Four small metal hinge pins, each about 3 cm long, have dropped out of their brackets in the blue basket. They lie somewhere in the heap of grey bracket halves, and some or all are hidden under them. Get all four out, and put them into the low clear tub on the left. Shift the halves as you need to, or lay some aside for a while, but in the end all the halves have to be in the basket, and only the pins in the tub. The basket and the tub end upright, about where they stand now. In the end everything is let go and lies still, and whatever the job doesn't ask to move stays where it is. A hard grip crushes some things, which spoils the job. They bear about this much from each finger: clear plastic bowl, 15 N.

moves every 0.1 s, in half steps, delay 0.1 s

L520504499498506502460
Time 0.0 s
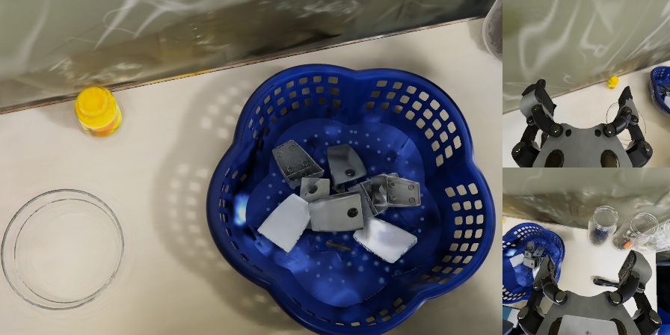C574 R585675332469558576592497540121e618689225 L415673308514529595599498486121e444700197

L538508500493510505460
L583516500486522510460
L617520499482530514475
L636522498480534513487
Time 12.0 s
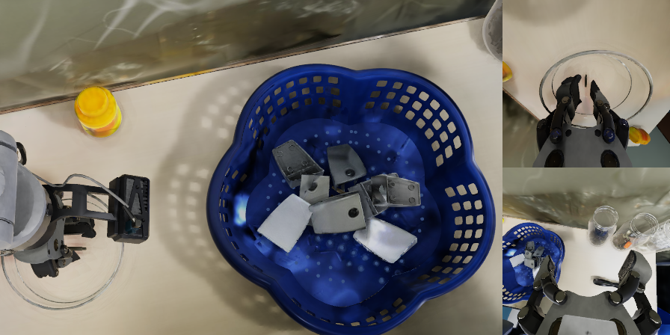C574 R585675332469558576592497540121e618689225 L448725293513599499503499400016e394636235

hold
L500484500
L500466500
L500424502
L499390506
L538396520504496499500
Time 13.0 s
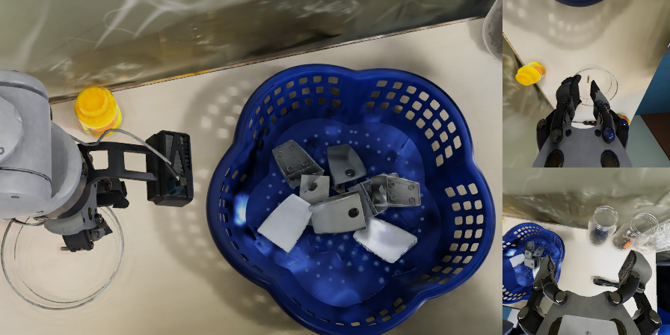C574 R585675332469558576592497540121e618689225 L464703297513599500510499400016e400627243

L627500531500492500500
L629502529498490500500
L629502529500490498500
L627504529500492498500
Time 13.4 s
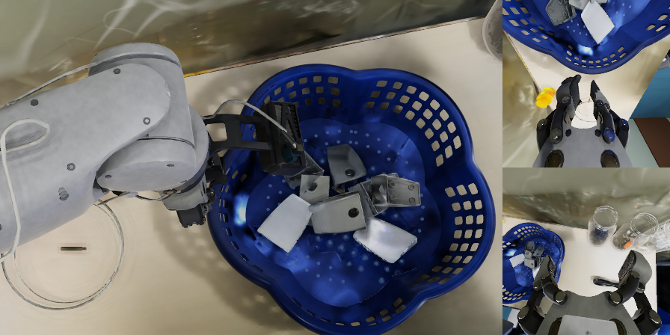C574 R585675332469558576592497540121e618689225 L490704303513599501517499401016e418628258

L627504529500492500500
L623502528500490500500
L618502525500490500500
L582502518500494500500
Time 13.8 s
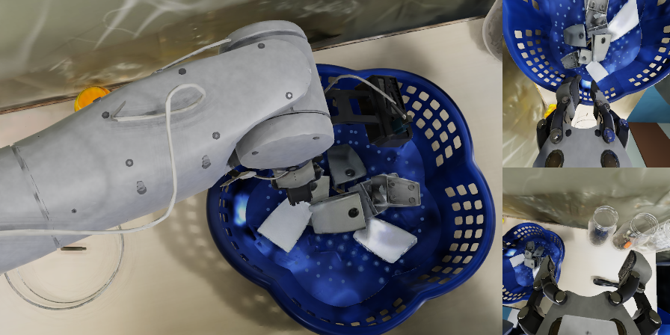C574 R585675332469558576592497540121e618689225 L515704310513599503524499403016e440630267

L555500510498496500500
L523500507e528486502
L508498501e508484501
L495496503
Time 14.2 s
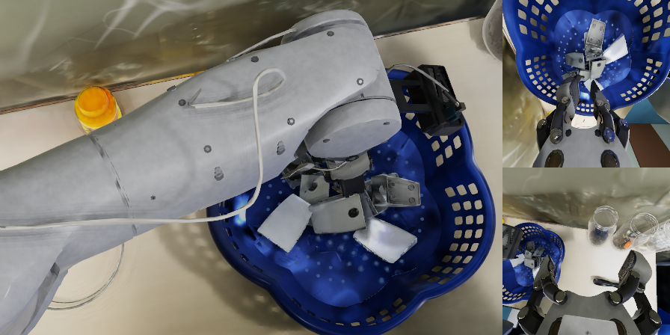C574 R585675332469558576592497540121e618689225 L525705311513599502526498404016e451631269

L498496502
hold
L498496502
hold
hold
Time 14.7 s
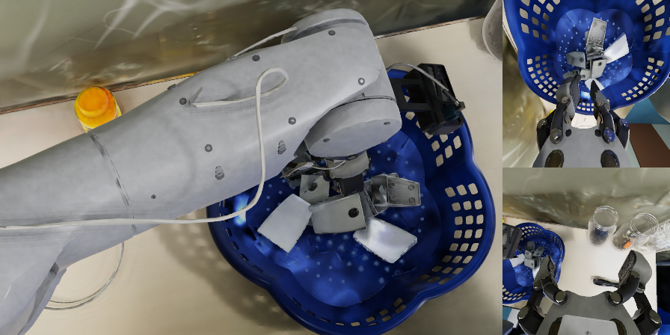C574 R585675332469558576592497540121e618689225 L525705311513599502526499403016e451630269

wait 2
L506520501500500498484
L510538499500500498484
L515572492500500500494
L524594489
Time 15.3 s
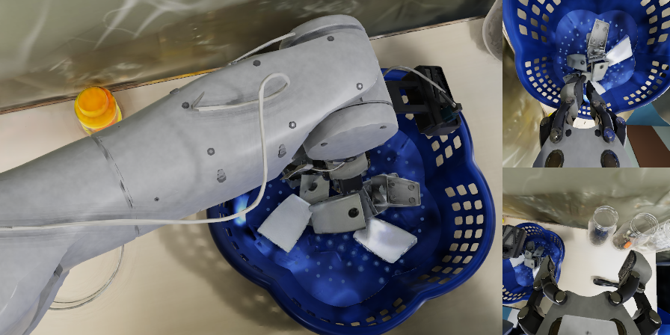C574 R585675332469558576592497540121e618689225 L526709312514599503527499404000e452632269

L514582484498502502500
L504560484
L503536466500512500500
L504524442500520500500
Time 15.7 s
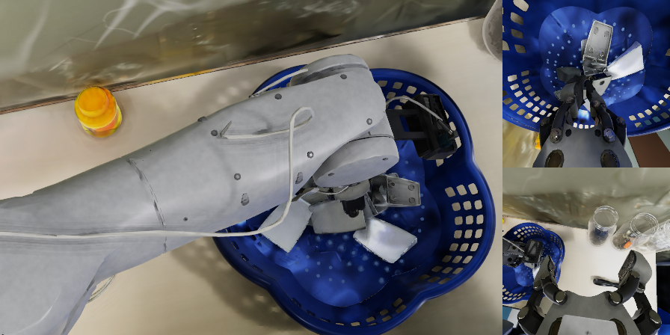C574 R585675332469558576592497540121e618689225 L528723310513599503525500403000e455639268

L503514440498520500500
L499512451498516500500
L501508490500516500500
L505504523500518500500
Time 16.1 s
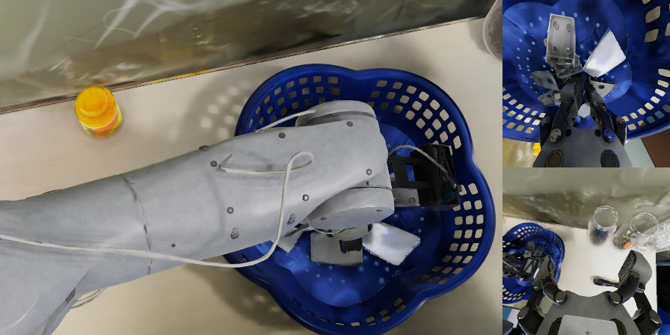C574 R585675332469558576592497540121e618689225 L529726300514599500512499401000e453639268

L505502549500518500500
L506504557500520500500e541518496
L501504563502510500500e543522494
L504504557
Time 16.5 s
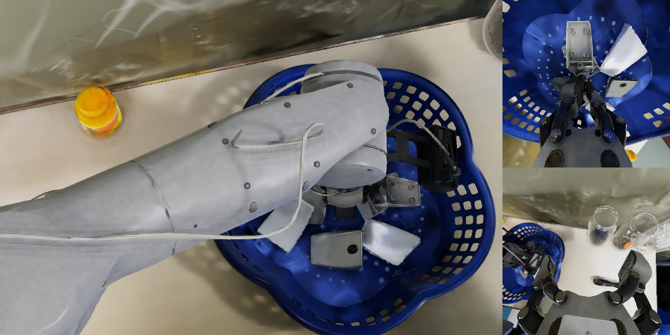C574 R585675332469558576592497540121e618689225 L529726310513599499498499400000e458640268

L504464531
L504426503
L495408481500522498500
L479412467502542500500
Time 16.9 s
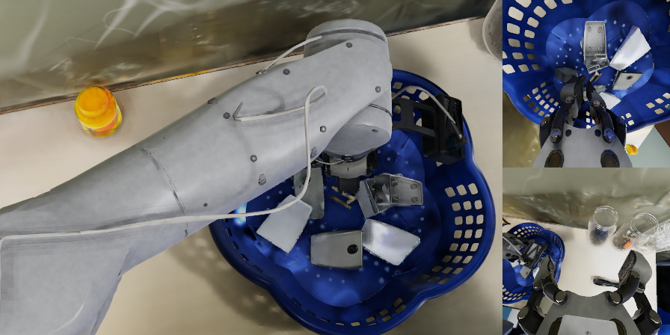C574 R585675332469558576592497540121e618689225 L529717314513599498495498400000e460637268

L480438471502536500500
L489460480500526500500
L495482491500512500500
L500492500
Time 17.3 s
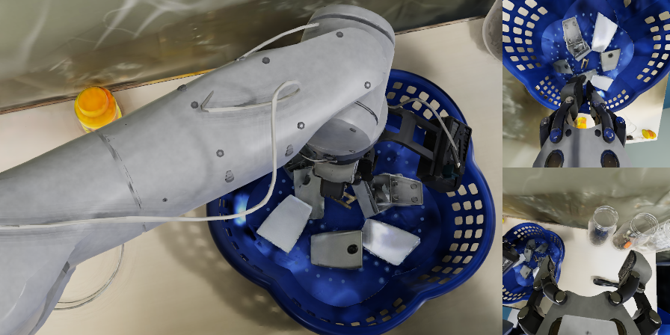C574 R585675332469558576592497540121e618689225 L525706309512599495473499404000e453630269

hold
hold
hold
L503510496500510500523
L505520495500518500523
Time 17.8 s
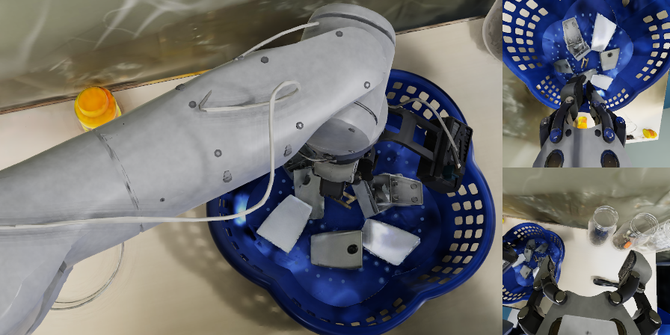C574 R585675332469558576592497540121e618689225 L525705309512599496471499404003e453630269

L512548484498536500517
L520568477498554500500
L518578476498542500500
L494578497503538507500e584446492
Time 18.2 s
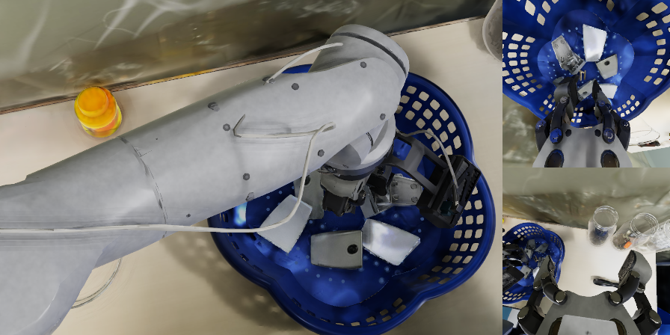C574 R585675332469558576592497540121e618689225 L530714305515599491450500414022e459631269

L491568509503522508500e576482489
L502550514503510508500e567506487
L519524519503502505500
L528510516
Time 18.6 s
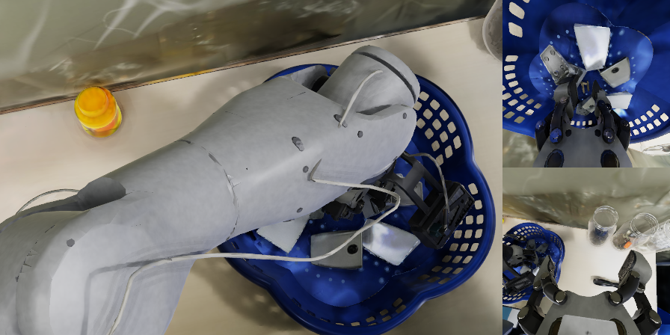C574 R585675332469558576592497540121e618689225 L531725307511599491439500421022e472626267

L504504511
L474504514503502505500e504490499
L462506511
L460508508
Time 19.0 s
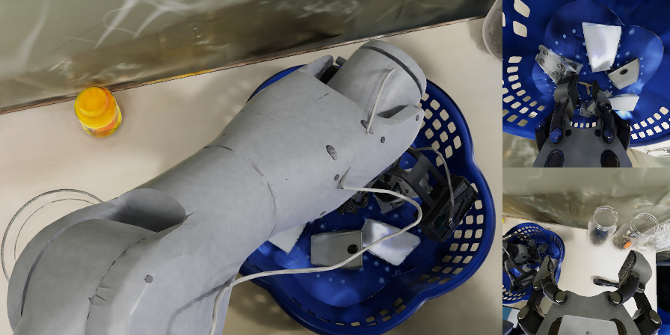C574 R585675332469558576592497540121e618689225 L531726309510599491439499421022e479625265

L475512504
L490516501
L499514496e492518503
L498508498e492514503
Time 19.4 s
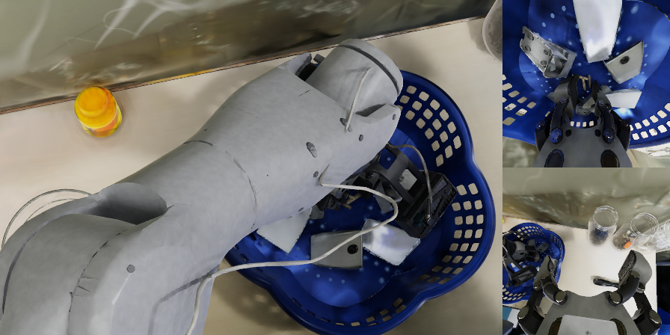C574 R585675332469558576592497540121e618689225 L527728310510599492439500421022e476625266

L499506494
L499506494
L499506494
L499506496
L499506496
L499506496
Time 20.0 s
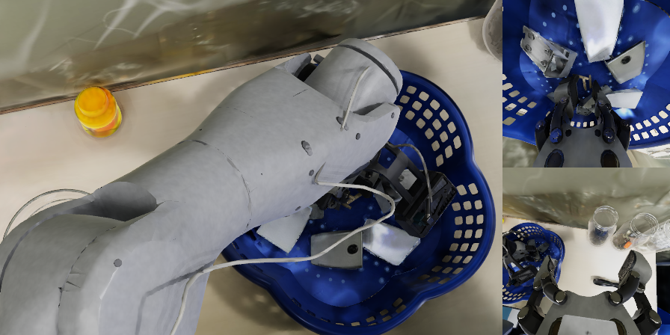C574 R585675332469558576592497540121e618689225 L527728310510599492439500421022e475626266

L499506496
L499506496
L499506496
L499506496
L499506496
L499506496500502502477
L499506496500502502477
L499506492498500502488
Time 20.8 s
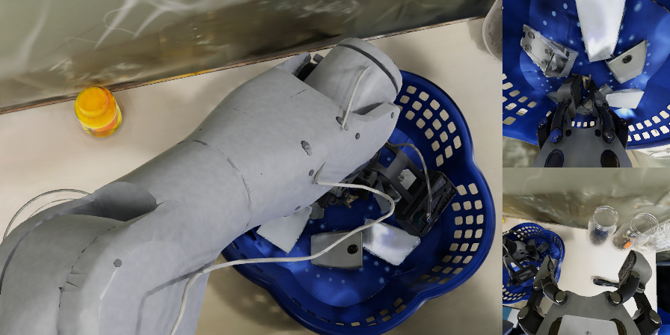C574 R585675332469558576592497540121e618689225 L527728311510599492439500421008e475626266

L499504494
L501504494
L501504494
L499504494
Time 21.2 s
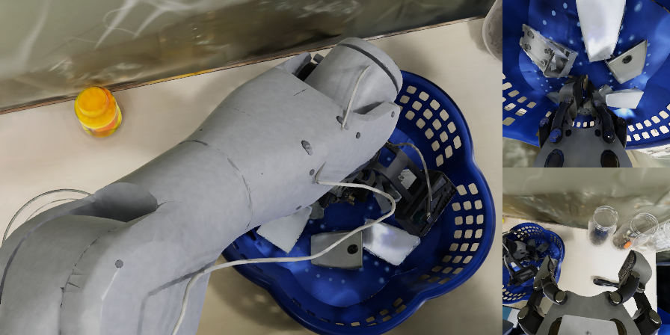C574 R585675332469558576592497540121e618689225 L527728311510599492439500421004e475626266

L499504494
L499486494
L499466494
L492422499500484498496
L481388505502468498496
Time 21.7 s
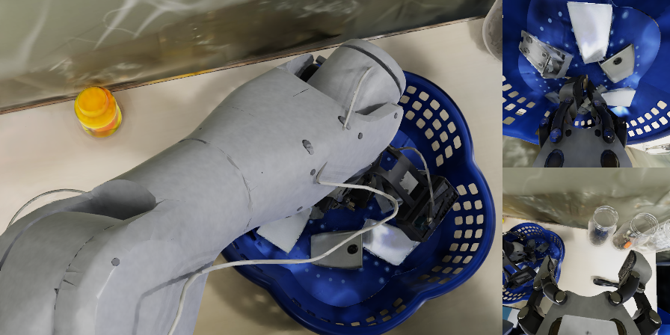C574 R585675332469558576592497540121e618689225 L527724308510599490441498419004e474622266

L480404509504472501496e456422494
L487432508504480501496e462454497
L500466498500490498496
L501484504
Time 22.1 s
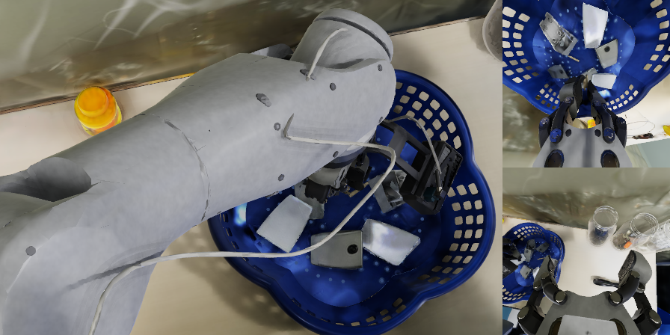C574 R585675332469558576592497540121e618689225 L523709308511599492456498410004e467610265

L501494504
L503494505
L503494505
L503494505
L501494504
L502496502
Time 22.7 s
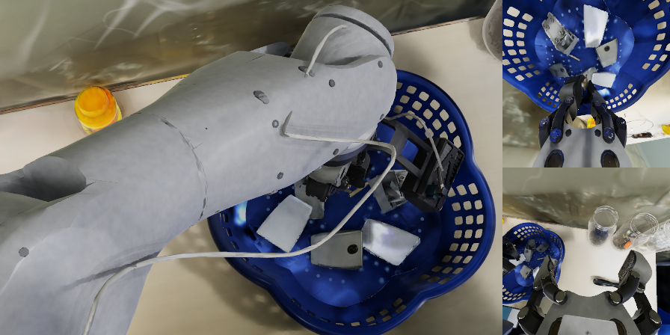C574 R585675332469558576592497540121e618689225 L523708308511599493456498410004e467608265

hold
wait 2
L486494498500492498496
L473490494500484498496
L437478487500466502496
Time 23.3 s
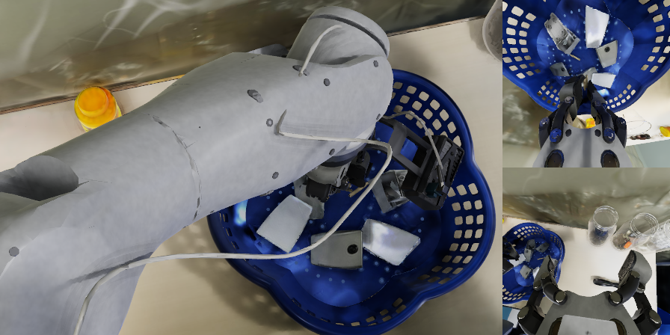C574 R585675332469558576592497540121e618689225 L522707308513599494460499408004e464606264

L412470479500450502496
L385474473500460502496e390452478
L371484467500474502496e374470476
L374494463498482498496
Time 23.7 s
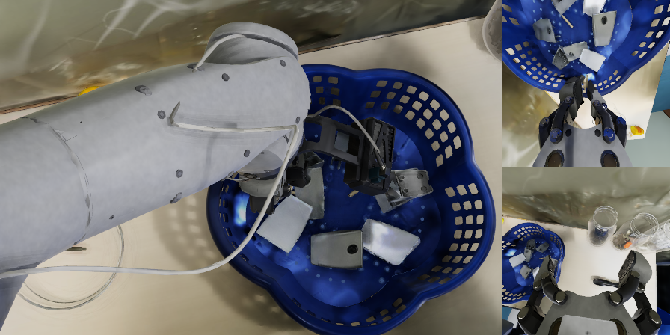C574 R585675332469558576592497540121e618689225 L504703304513599498487500401004e449596260

L374498463498486500496
L370502465498486500496
L370500465500486500496e385504445
L370500465500484500496e384514437
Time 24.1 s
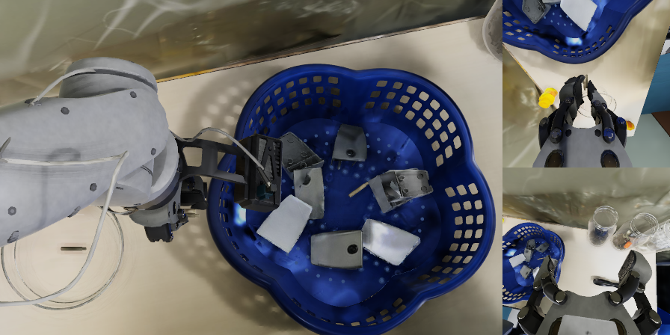C574 R585675332469558576592497540121e618689225 L477702297513599499498499400004e427593252

L376502464498484498496
L388518467498488500496
L401534471500488500496
L442564479498492500496e454550483
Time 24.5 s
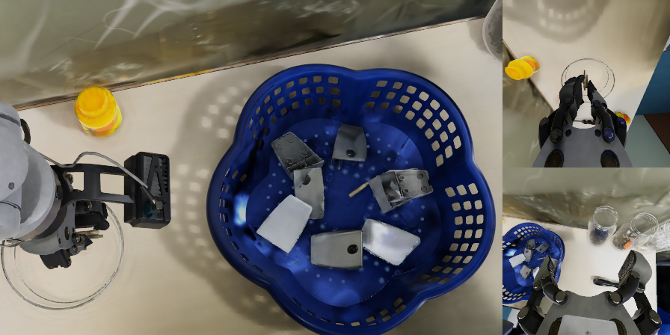C574 R585675332469558576592497540121e618689225 L453704291513599501507500400004e408596241

L477584489e476562515
L497584490
L499570492
L501552496
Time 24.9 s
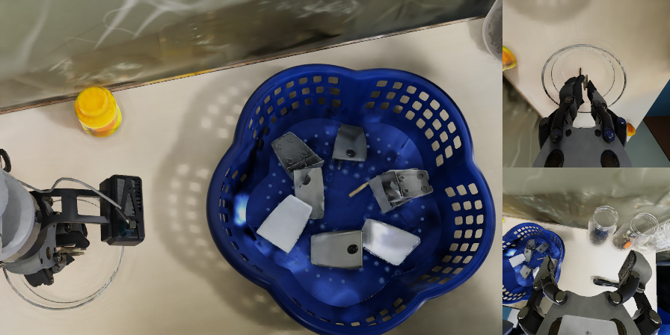C574 R585675332469558576592497540121e618689225 L448719290514599501510500401004e403605241

L501542494
L501524496
L501510496
hold
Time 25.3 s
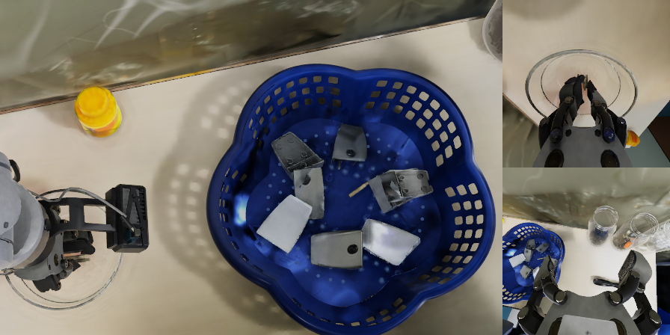C574 R585675332469558576592497540121e618689225 L448725289514599500510499401004e404609244

hold
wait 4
L500500500500500500514
L500500500500500500513
L500500500500500500510
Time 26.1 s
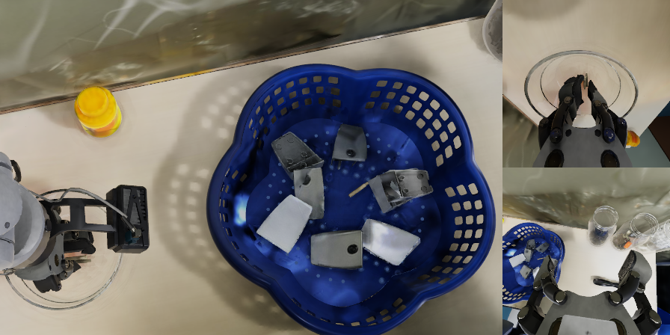C574 R585675332469558576592497540121e618689225 L448725289514599500510499401010e404609244

hold
hold
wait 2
L500482500
L500464500
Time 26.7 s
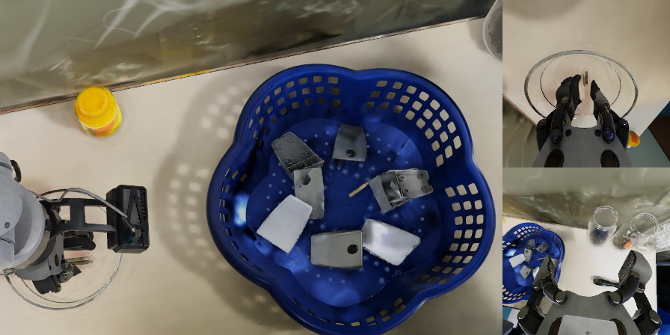C574 R585675332469558576592497540121e618689225 L448725289514599500510499401016e404608244

L500420502
L500386502
L545398521504492501500
L588428531504484501500e533474521
